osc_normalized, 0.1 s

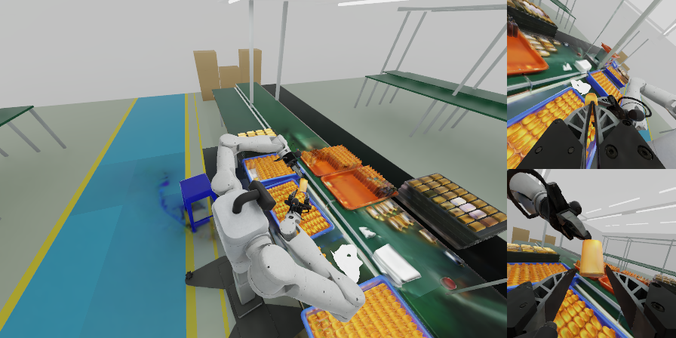R 412 111 276, 78 61 12, 58 -79 22, 56. L 446 163 333, 13 -90 -41, -72 -37 59, 5. Camera -131 -337 1024, 34 67 -67, 89 -45 0

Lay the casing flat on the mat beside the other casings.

[0.007, 0.006, -0.002, 0.000, 0.000, 0.000, -0.36, -0.006, -0.002, 0.000, 0.000, 0.000, 0.000, 1.00]
